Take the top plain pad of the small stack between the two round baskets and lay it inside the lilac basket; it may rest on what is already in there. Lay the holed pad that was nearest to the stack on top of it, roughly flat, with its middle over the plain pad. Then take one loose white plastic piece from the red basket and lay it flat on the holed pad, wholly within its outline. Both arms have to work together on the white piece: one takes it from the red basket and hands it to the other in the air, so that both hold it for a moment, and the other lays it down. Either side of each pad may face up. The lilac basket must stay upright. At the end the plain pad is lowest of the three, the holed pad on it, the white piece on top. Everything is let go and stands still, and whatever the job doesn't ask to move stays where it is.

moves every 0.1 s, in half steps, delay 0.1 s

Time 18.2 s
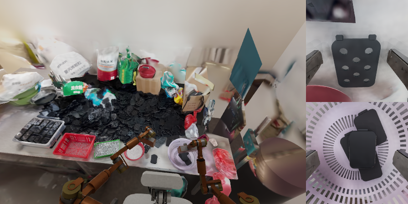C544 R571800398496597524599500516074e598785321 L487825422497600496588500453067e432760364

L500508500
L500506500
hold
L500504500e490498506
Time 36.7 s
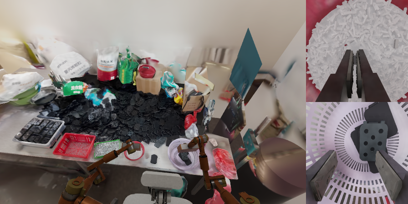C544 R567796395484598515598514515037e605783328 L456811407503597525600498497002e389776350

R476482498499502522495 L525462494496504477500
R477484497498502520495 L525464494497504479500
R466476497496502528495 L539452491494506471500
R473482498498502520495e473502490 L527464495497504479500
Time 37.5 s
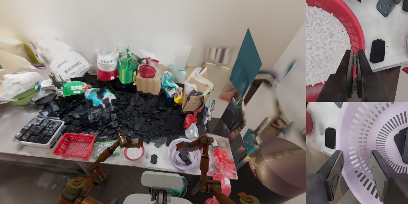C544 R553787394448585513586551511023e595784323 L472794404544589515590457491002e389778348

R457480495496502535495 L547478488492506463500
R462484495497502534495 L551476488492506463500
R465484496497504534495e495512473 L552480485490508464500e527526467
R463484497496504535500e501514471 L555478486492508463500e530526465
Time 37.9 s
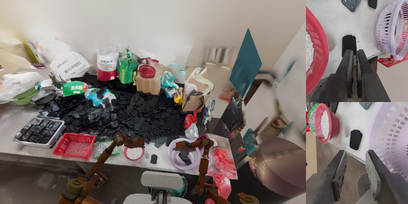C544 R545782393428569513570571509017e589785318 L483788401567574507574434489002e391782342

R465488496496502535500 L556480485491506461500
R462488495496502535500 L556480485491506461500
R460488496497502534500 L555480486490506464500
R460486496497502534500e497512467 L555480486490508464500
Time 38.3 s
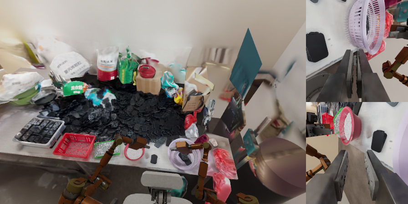C544 R537779393413548513549587506015e586787312 L495784398585552499552415491002e397787336

R459486494496502535500e503514466 L555480486492508463500
R462490495496502535500 L555478486492506463500
R477496497498502520500 L532488490495504480500
R480494498498502515500e509508483 L528490492494504483500
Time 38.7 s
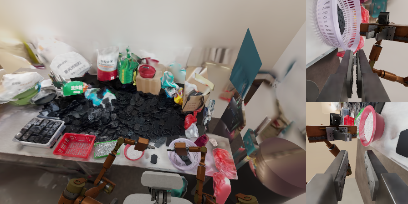C544 R529777392404526513527596503015e584789305 L506780395595529491529404494002e405790330

R476490498496500521500e512510481 L534486494496504477500
R477492497496500521500 L533486492496504477500
R487496498500502512500 L519492496497502488500
R489496497499502510500e513508487 L514494496497502490500
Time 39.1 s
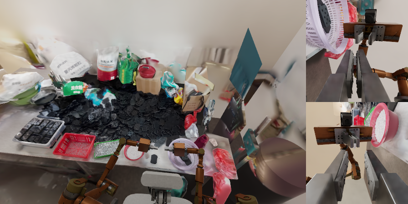C544 R525775392402514513514599502015e584790302 L512778393598515488515401496002e410791328

R488496500498500513500e522510489 L516492495497502488500e498500501
R490500499499500510500 L517494497497502488500e495500503
R490498499500500507500 L512496497498502492500
R492496498500500507500 L511496498499502494500
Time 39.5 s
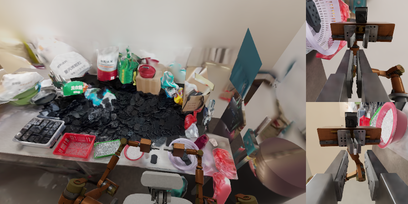C544 R523774392401507514507600501015e586791300 L515776393599507486507400498002e411791328

R493496500499500505500e522508494 L511494498499500494500
R493498500499502505500e529510494 L511496498499500494500
R496502500499502505500 L510496497499502494500e493498504
R495500499499500505500 L508496498499502494500e488498507
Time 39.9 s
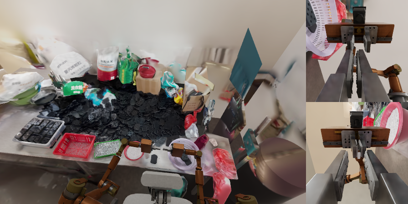C544 R522774392401502515502600501015e588792299 L517775392599502485502400499002e412791328

hold
Re512504500
Re512504500
hold
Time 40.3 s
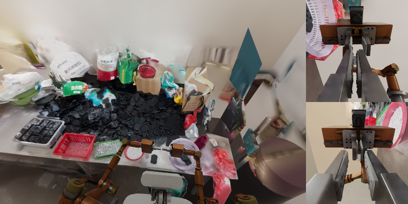C544 R521773392401500515500600501015e588792299 L518775392599500485500400500002e411791328

hold
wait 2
R496502500
R490502499
R490502499
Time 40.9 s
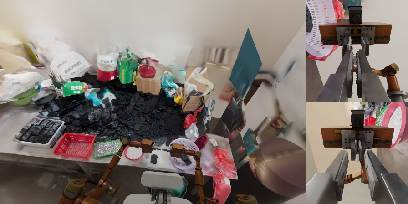C544 R520773392401500515500600500015e589793298 L518775392599500485500400500002e411791328

R490502499e521506499
R493502500e526506501
R496504500
R491502501
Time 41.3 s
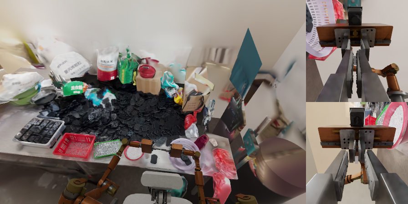C544 R518774391401500515500600501015e591793298 L518775392599500485500400500002e411791328

R494500501
Re511502503
Re513502502
hold
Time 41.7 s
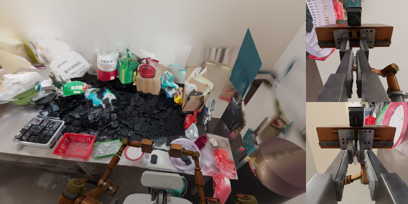C544 R517774391401500515500600500015e592793298 L518775392599500485500400500002e411791328

hold
hold
R500500500500500500495
R500500500500500500495
R500500500500500500495
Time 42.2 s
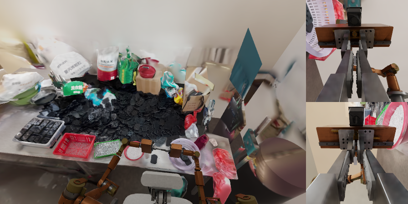C544 R517774391401500515500600500012e592793298 L518775392599500485500400500002e411791328

R500500500500500500495
R500500500500500500495
R500500500500500500495
hold
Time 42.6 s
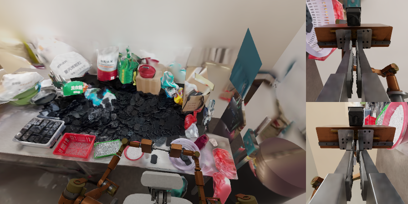C544 R517774391401500515500600500005e592793298 L518775392599500485500400500002e411791328

hold
R500500500500500500507
hold
hold
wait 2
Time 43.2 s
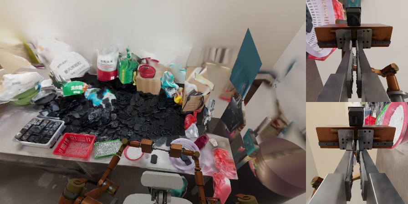C544 R517774391401500515500600500005e592793298 L518775392599500485500400500002e411791328

R502500499500500500514
R502500499500500500505
hold
hold
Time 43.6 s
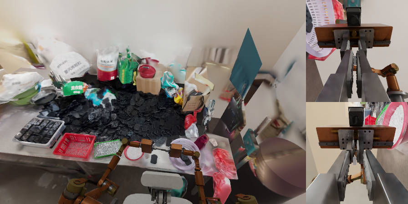C544 R518774392401500515500600500010e592793298 L518775392599500485500400500002e411791328

hold
hold
R500500500500500500495
R500500500500500500495
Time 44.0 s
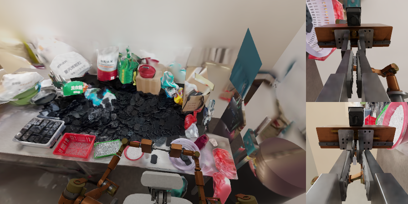C544 R518774392401500515500600500007e592793298 L518775392599500485500400500002e411791328

R500500500500500500496
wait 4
R500500500500500500507
hold
hold
hold
L500500500500500500517
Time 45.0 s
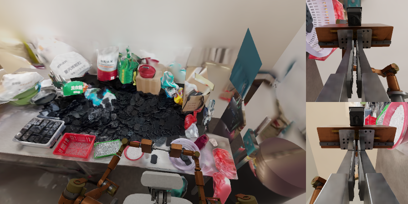C544 R518774391401500515500600500002e592793298 L518775392599500485500400500002e411791328

L500500500500500500517
L500500500500500500505
hold
hold
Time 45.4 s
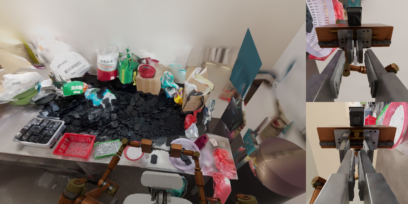C544 R518774391401500515500600500002e593793299 L518775392599500485500400500019e411791328

hold
R525504499501498490500 L485500502
R552506497500498481500 L470500504
R554512500500496472500 L453500507500500500515
R544518504500494465500 L441502510500500500515
R545520508502494464500 L435502511500500500521
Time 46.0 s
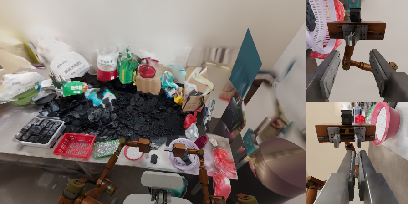C544 R526777391402516512516599499002e601793303 L511775393599500484500400500031e407791329

R547520509502496464500 L435500511500500500516
R547520509502496464500 L462500507
R546520510502494464500 L488500503
R546520510501494462500
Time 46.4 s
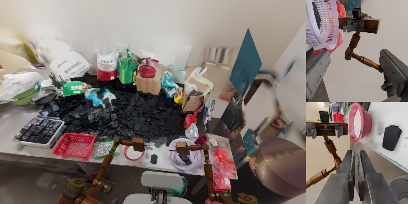C544 R536781392409541508541591501002e612791312 L500775395599500485500400500050e401791329

R547520509501494462500
R547520509502496464500
R546520510502496464500
R545520508501494462500
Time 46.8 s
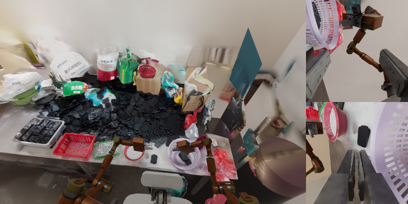C544 R545786394423564505564576503002e619786322 L500775395599500485500400500050e401791329

R545518508499494463500
R542518507500494465500
R540520509502496464500
R536522509502496464500
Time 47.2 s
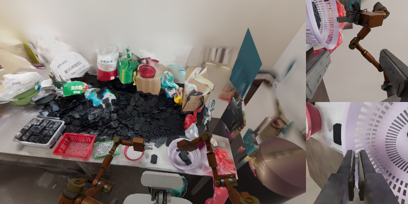C544 R554790395443582502582556506002e623780331 L500775395599500485500400500050e401791329

R535522507500494465500e485480530
R542532507500494465500e486488520
R546544507499496468500
R534530505499498479500
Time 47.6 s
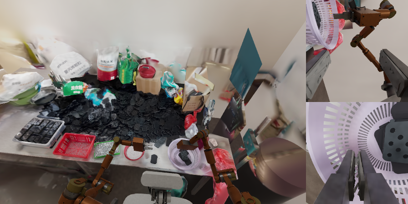C544 R562796397467594501594533510002e623776337 L500775395599500485500400500050e401791329

R528532504499496479500
R526540505500496477500e486504499
R525538503501498478500e480508494
R512522500500498488500
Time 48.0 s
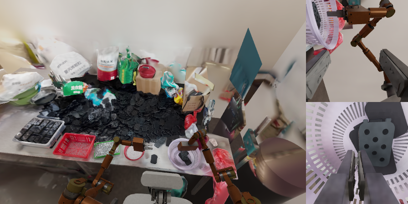C544 R569804398483599500598517511002e623775338 L500775395599500485500400500050e401791329

R509518499499498491500
R512520500500498488500
R511518503500498488500e481506495
R508514502499498491500e477508493
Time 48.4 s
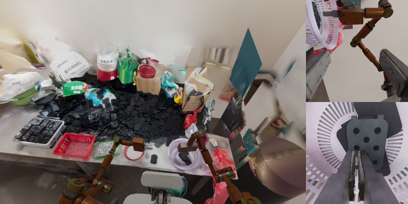C544 R572809398492600500599508513002e621776337 L500775395599500485500400500050e401791329

R504512500499498494500
R506512499501498495500
R505510501501500495500
R505510501e480508494
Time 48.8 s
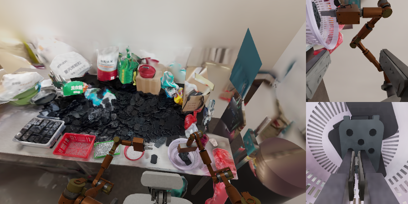C544 R573811398497600500599503514002e618777336 L500775395599500485500400500050e401791329

R504508500500498496500e476508491
R502508499
R503504501
hold
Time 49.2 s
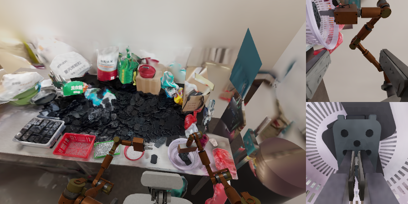C544 R574813398499600500599501514002e616778335 L500775395599500485500400500050e401791329

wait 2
R499508498
R501516497
R501516497
R502514499e484510489
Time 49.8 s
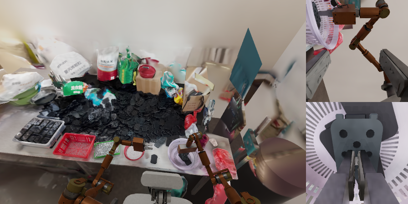C544 R574815398499600500599501514002e616779334 L500775395599500485500400500050e401791329

R500510500e479508489
R497508499
R499504498
R499502498
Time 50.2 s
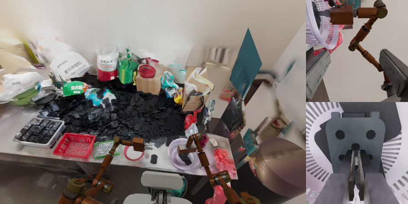C544 R575817398499600500599501514002e614780332 L500775395599500485500400500050e401791329

R500502500499500498517
R500502500499500498517e489502497
R500500500500500500505e490504495
hold
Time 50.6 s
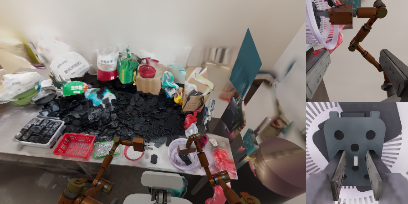C544 R575817398500600499599500514019e613780332 L500775395599500485500400500050e401791329

hold
hold
R500488500
R500476500
R500450500510500501522
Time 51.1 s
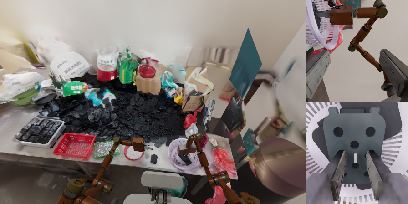C544 R575816398500600499599500514019e613780332 L500775395599500485500400500050e401791329

R499426498520500502522
R498422489528500504535e491514477
R497426483531500505529e489522467
R496460486518500503511
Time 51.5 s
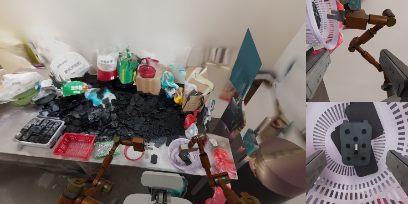C544 R574801397498599515599500514065e613781331 L500775395599500485500400500050e401791329

R500490496
hold
hold
hold
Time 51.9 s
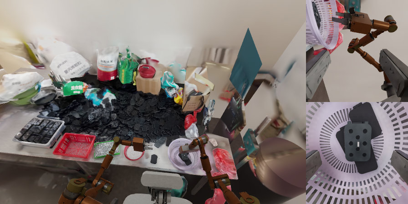C544 R574798395497598520599500515070e612783329 L500775395599500485500400500050e401791329

hold
hold
hold
hold
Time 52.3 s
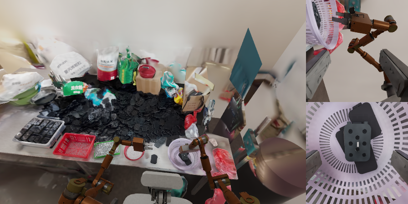C544 R574798395497598520599500515070e612783329 L500775395599500485500400500050e401791329

hold
hold
hold
hold
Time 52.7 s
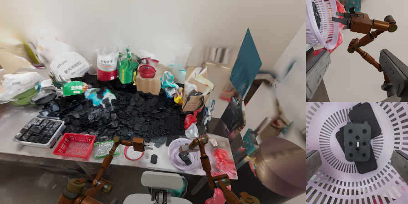C544 R574798395497598520599500515070e612783329 L500775395599500485500400500050e401791329

hold
hold
hold
hold
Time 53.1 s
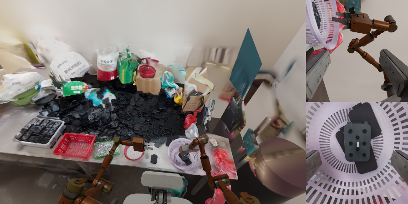C544 R574798395497598520599500515070e612783328 L500775395599500485500400500050e401791329

done
